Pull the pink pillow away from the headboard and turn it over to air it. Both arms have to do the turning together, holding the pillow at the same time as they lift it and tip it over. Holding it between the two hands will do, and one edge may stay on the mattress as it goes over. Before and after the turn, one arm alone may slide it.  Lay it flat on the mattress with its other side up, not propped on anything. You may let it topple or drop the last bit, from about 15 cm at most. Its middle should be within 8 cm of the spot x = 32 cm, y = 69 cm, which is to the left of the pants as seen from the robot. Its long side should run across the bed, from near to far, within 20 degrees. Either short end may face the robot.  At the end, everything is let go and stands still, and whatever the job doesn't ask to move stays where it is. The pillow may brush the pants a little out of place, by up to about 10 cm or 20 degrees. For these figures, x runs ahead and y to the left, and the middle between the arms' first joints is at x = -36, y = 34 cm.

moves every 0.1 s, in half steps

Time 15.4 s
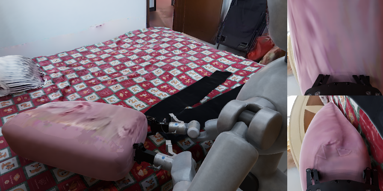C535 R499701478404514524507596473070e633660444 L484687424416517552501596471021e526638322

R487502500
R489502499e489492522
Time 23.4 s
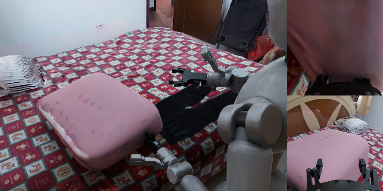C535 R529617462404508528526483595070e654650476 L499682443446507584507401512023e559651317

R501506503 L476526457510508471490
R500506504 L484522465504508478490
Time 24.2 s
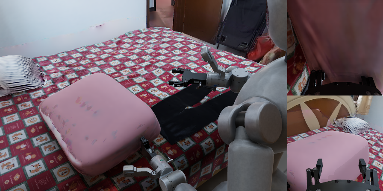C535 R529618462404508528526483595070e655650476 L495686437451510587492401507051e557647313

hold
hold
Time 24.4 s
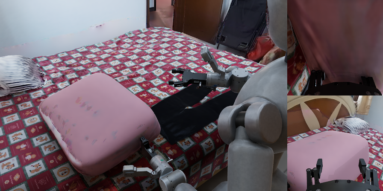C535 R529618462404508528526483595070e655650476 L495686437451510587492401507051e558647313

hold
L510498485500500500518
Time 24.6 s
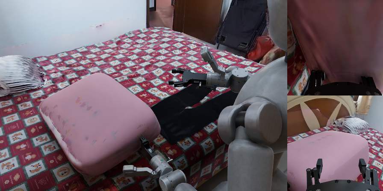C535 R529618463404508528526483595070e655650476 L495686437451510587492401508051e557647313

L518496469500500500518
L526494455500500500512
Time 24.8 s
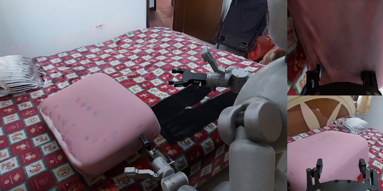C535 R529618463404508528526483595070e655650476 L497685433451510587493401507067e559644310

L526488455
L524490460
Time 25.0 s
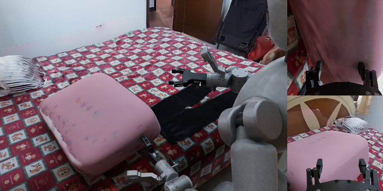C535 R529618463404508528526483595070e655650476 L500684429451510587493401507068e561641307

L514494476
L511492483
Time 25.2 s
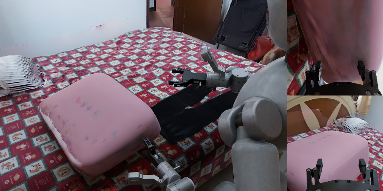C535 R529618463404508528526483595070e655650476 L501683427451510587493401508068e562639305

Re498494508 L508486484
Re498494508 L509486482
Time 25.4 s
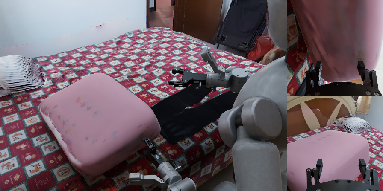C535 R529618462404509528526483595070e655650476 L502682426451510587493401507068e563638304

L507490486
L508490488
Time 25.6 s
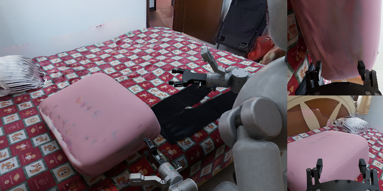C535 R529618463404508528527483595070e655649476 L503681424451510587493401508068e563636303

L507490490
L505492489
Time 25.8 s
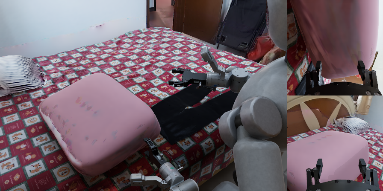C535 R529618463404508528526483595070e655649476 L504680423451510587493401507068e564635302

L503492490
L504492491
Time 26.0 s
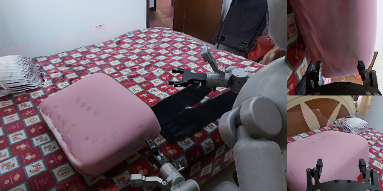C535 R529618462404508528526483595070e655649477 L504679422451510587493401508068e564634301

L503494495
hold
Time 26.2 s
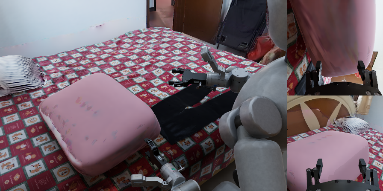C535 R529618462404508528526483595070e655649477 L504679422451510587493401508068e564633301

hold
hold
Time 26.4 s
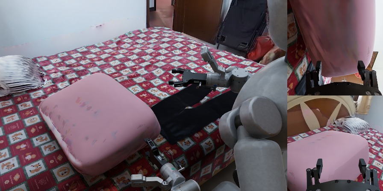C535 R529618462404508528526483595070e655649477 L504679422451510587493401508068e564633301

hold
hold
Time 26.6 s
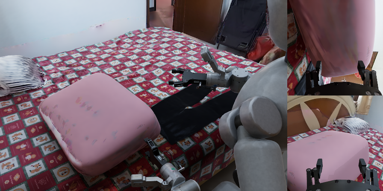C535 R529618462404508528526483595070e655649477 L504679422451510587493401507068e564633301

hold
hold
